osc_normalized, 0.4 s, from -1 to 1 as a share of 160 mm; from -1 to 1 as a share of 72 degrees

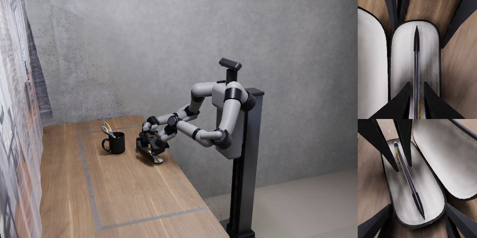R 480 -134 18, 11 89 -45, 99 -12 2, 60. L 465 -63 31, 24 -43 -87, -96 -23 -16, 16. Base. Camera 968 1519 845, -36 -87 -34, -92 38 0

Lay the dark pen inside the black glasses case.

[0.000, 0.000, 0.000, 0.000, 0.000, 0.000, 0.55, 0.037, 0.042, 0.400, -0.021, 0.058, -0.003, 0.38, 0.000, 0.000, 0.000]
